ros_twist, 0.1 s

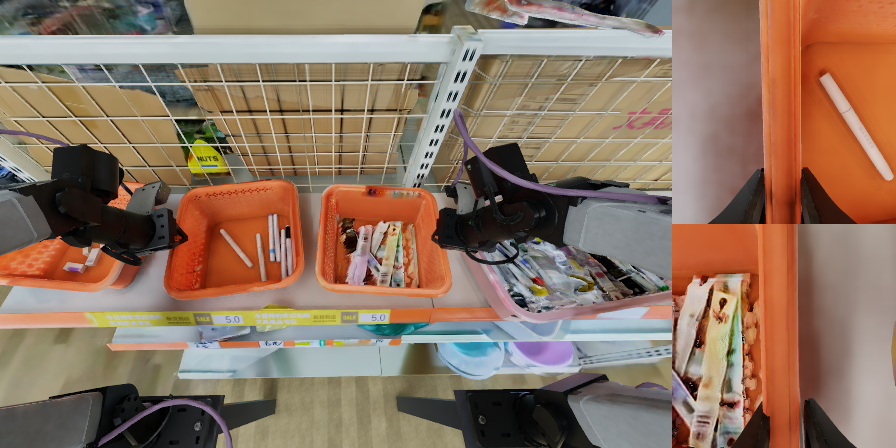R 302 -209 90, 34 18 -92, -7 -97 -22, 15. L 308 323 89, 36 -15 -92, 12 -97 20, 15. Camera 40 10 562, 53 -1 -85, -2 -100 0

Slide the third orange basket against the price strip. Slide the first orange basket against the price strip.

right_twist: {linear: {x: -0.008, y: -0.008, z: 0.002}, angular: {x: 0.00, y: 0.00, z: 0.00}}
right_gripper: {position: 0.000}
left_twist: {linear: {x: -0.006, y: -0.030, z: 0.000}, angular: {x: 0.02, y: -0.01, z: -0.12}}
left_gripper: {position: 0.000}
